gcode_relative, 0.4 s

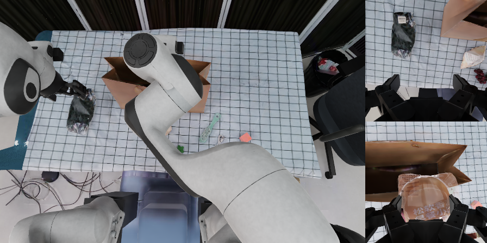R 467 -42 353, 26 -15 -95, -9 -99 13, 67. L 394 295 359, 0 0 -100, 10 -100 0, 85. Camera 153 -82 1026, 26 1 -97, 4 -100 0

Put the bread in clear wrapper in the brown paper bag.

T1 G91 G1 X55.8 Y46.2 Z-0.5 A7.8 B11.8 C3.8 S26.7
